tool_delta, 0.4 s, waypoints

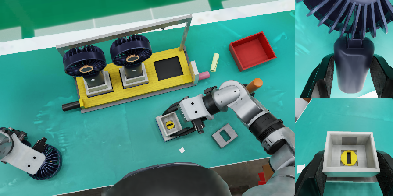R 57 698 109, -80 50 -32, -37 0 93, 50. L -318 703 54, -12 99 7, -49 0 -87, 40. Camera 731, 0 97 25, 100 0 0

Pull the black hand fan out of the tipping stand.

R500500500501499500458 L493502509499497497460
